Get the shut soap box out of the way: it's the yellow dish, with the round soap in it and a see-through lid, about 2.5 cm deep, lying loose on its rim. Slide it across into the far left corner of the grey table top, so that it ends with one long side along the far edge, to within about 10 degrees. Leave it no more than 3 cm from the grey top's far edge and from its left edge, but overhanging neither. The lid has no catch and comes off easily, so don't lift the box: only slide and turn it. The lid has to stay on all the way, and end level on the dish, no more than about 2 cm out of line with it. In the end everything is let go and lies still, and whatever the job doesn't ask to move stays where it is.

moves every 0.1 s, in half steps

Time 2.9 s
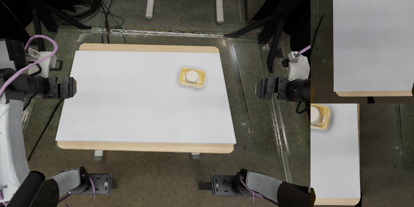C566 R594644324498587550600504498095 L419643327504589546600497496094

R485510514502492501500 L504504508504498499500
R471520530506486500500 L506506515509496499500
R444542555510472501500 L510510527517490499500
R423554573516464501500 L511502535527486501500
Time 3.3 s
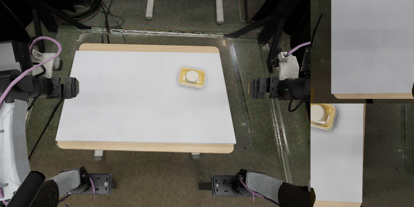C566 R588650328494587550600504506095 L420647328504588547600497497094

R409562590524456504500 L514498547535482501500
R405564601530454506500 L511494556541478503500
R405568608532454506500 L508494564545476504500
R407572610533452509500 L507492568547474503500
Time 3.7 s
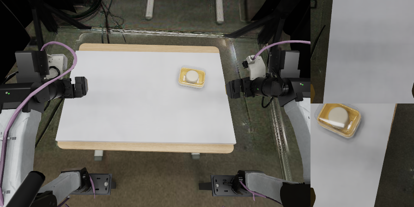C566 R576662338482583552597505525095 L424651333501583556600498502094

R408574606531454508500 L503486566547474503500
R412572599530456510500 L502478564547474503500
R424554584528462509500 L500472557543478504500
R437538568527468509500 L497472547539480504500
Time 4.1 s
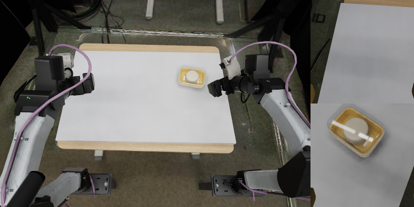C566 R563680352467578554589506546095 L426655341493572569599500510094

R458510545523478508500 L493468534531484502500
R472494529517486506500 L491468520523488501500
R480488515511490504500 L492466512517490499500
R484494505505492504500 L493470508515492501500
